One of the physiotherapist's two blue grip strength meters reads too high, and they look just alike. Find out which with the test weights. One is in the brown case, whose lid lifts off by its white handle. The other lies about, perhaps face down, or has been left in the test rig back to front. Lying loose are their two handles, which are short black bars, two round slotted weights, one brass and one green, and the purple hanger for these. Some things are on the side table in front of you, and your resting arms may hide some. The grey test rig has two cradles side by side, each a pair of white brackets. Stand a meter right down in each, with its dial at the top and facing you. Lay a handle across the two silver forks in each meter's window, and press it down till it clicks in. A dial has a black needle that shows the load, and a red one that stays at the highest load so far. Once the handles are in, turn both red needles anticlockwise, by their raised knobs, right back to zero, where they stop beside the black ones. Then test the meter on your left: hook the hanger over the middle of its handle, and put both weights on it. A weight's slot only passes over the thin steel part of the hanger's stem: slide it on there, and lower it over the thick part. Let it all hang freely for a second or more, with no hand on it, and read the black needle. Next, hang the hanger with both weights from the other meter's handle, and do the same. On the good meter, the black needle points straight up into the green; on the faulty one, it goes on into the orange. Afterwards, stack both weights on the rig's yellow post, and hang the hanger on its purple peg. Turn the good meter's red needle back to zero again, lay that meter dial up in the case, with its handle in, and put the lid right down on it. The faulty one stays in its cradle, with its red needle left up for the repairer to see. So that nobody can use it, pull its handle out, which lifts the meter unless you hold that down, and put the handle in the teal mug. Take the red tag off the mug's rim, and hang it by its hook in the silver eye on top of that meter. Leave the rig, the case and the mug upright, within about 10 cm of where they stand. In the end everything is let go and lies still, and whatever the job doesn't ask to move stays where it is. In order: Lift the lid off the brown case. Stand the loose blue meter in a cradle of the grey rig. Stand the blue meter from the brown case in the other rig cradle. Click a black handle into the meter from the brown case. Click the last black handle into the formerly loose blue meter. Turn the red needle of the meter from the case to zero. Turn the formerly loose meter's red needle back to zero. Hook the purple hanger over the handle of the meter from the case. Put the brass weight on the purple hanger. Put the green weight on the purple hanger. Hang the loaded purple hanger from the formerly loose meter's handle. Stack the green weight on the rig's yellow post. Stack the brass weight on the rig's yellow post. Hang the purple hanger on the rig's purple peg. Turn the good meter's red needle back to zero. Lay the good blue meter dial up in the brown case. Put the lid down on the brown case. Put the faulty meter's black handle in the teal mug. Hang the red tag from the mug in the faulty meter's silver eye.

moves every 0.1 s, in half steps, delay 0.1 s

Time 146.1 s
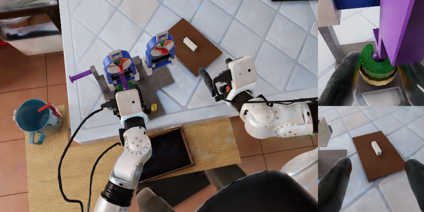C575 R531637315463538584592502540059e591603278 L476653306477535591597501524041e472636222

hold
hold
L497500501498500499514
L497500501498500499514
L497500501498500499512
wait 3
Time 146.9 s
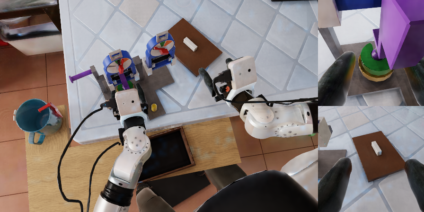C575 R531637315463538584592502540059e591603278 L475653306478535591597501523053e472636222

hold
L507490474
L514480445
L520466435503498499500
L525460442506498499500
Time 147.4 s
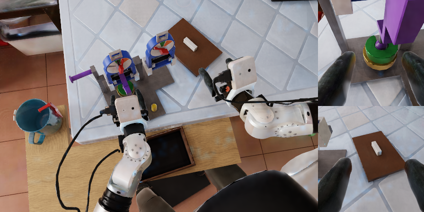C575 R531637315463538584592502540059e591603278 L476652300477536590597502524053e471636219

L525446461512488503500
L522440473516478505500
L524432485519472507476
L522432483519470507476
L515456488513480506487
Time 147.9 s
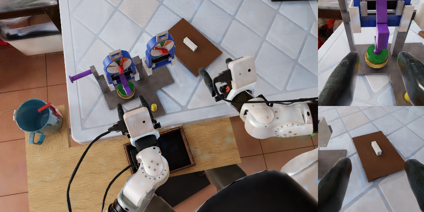C575 R531637315463538584592502540059e591603278 L481640294464526590593500537037e474638216

L507482493504492505500
L503500495
L507502497
L507504497
L506504499
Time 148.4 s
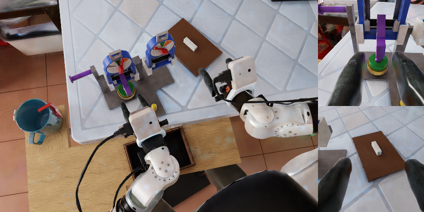C575 R531637315463538584592502540059e591603278 L481635293458522588590501543030e476640219

L504502498
hold
hold
hold
hold
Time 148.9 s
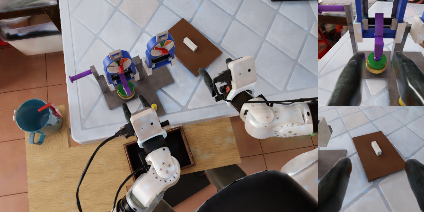C575 R531637315463538584592502540059e591603278 L482636293458522588591501542030e476640219

hold
hold
hold
hold
hold
